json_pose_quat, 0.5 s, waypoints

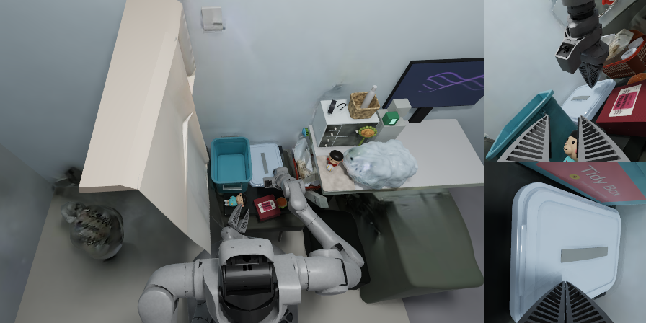R 587 -196 42, 65 6 -76, 75 11 65, 0. L 357 -14 124, 93 -36 -11, -33 -66 -67, 36. Camera -128 21 1352, 52 -3 -86, -5 -100 1
{"right": {"position": [0.587, -0.196, 0.042], "rotation": [0.240, 0.617, 0.706, 0.252], "gripper": 0.000}, "left": {"position": [0.357, -0.014, 0.124], "rotation": [0.125, -0.631, 0.393, -0.657], "gripper": 0.036}}

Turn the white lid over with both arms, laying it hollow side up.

{"right": {"position": [0.587, -0.194, 0.036], "rotation": [0.239, 0.615, 0.707, 0.253]}, "left": {"rotation": [0.124, -0.633, 0.395, -0.654], "gripper": 0.037}}
